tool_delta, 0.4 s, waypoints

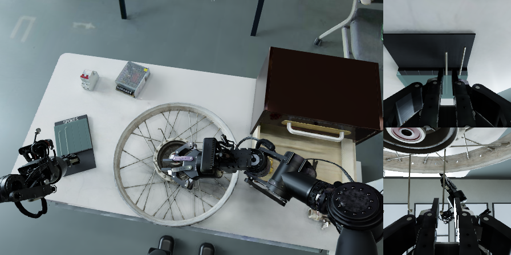R -72 769 186, -87 49 9, -11 0 -99, 22. L -437 915 248, -14 86 49, -96 0 -28, 16. Camera 950, 0 93 37, 100 0 0

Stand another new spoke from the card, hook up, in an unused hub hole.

R504496448510499528509 L508498512500500500499
